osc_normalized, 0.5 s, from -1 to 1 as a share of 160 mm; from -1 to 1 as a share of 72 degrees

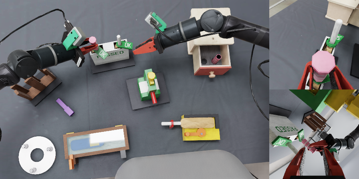R 493 14 217, -8 91 -41, -63 28 73, 34. L 545 166 189, 39 -77 -51, -89 -46 0, 20. Camera 211 64 921, 22 -3 -98, -12 -99 0

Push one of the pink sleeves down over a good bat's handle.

[0.000, 0.000, 0.000, 0.000, 0.000, 0.000, 0.30, 0.007, -0.001, -0.013, -0.003, -0.004, 0.002, 1.00]
